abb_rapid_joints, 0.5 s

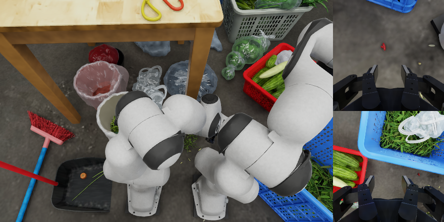R joints -36 -17 -7 -112 -2 95 37, 334 -498 464, 0 0 -100, -83 56 0, 49. L joints -4 -2 -50 -153 -38 154 53, 240 -189 114, -14 -24 -96, -88 47 1, 42. Camera -174 43 1146, 48 3 -88, 5 -100 0
T_ROB_R: MoveAbsJ [-36.0,-16.6,-7.3,-111.5,-2.2,95.2,36.5], vmax, fine, tool0;
T_ROB_R: g_MoveTo 49.5;
T_ROB_L: MoveAbsJ [-4.3,-2.1,-50.0,-153.1,-38.3,153.5,52.6], vmax, fine, tool0;
T_ROB_L: g_MoveTo 41.8;

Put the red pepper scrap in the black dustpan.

T_ROB_L: MoveAbsJ [-8.6,11.3,-47.0,-149.4,-24.5,162.5,41.6], vmax, fine, tool0;
